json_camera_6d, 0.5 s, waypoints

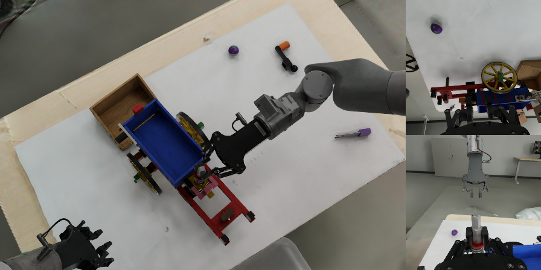R 4 64 841, -80 57 -17, -59 -79 17, 16. L -188 193 826, 38 -4 92, -65 -72 24, 21. Camera 1038, 0 -31 -95
{"right": {"position": [0.004, 0.064, 0.841], "rotation": [0.041, -0.238, -0.970, -0.593, -0.787, 0.168], "gripper": 0.016}, "left": {"position": [-0.188, 0.193, 0.826], "rotation": [-0.655, 0.691, 0.305, -0.651, -0.721, 0.236], "gripper": 0.021}}

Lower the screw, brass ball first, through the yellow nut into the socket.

{"right": {"position": [0.003, 0.067, 0.851], "rotation": [0.040, -0.237, -0.971, -0.594, -0.787, 0.168], "gripper": 0.000}, "left": {"position": [-0.188, 0.193, 0.826], "rotation": [-0.655, 0.691, 0.305, -0.651, -0.722, 0.237], "gripper": 0.020}}
